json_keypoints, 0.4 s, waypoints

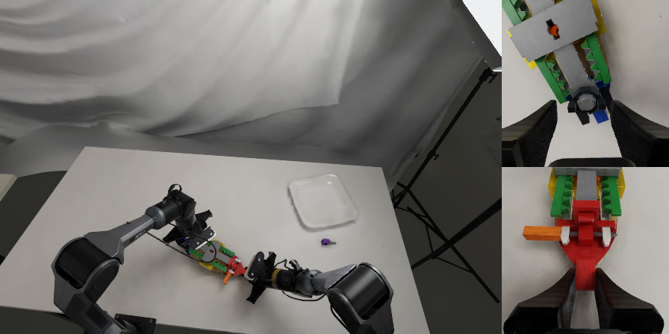R 212 -24 30, 27 68 -68, 93 -37 0, 18. L 293 168 89, 1 1 -100, -69 72 0, 54. Camera -70 -37 919, 64 3 -77, 9 -100 3
{"right": {"points": [180.2, -105.8, 111.9, 194.6, -17.1, 30.1, 229.9, -31.0, 30.1]}, "left": {"points": [291.8, 167.1, 208.6, 267.7, 194.8, 88.4, 319.1, 141.2, 88.7]}}

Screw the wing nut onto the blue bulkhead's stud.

{"right": {"points": [186.4, -142.8, 112.1, 202.7, -55.4, 30.7, 224.7, -62.5, 30.8]}, "left": {"points": [297.9, 179.5, 225.5, 265.0, 193.3, 105.0, 323.7, 147.5, 106.7]}}
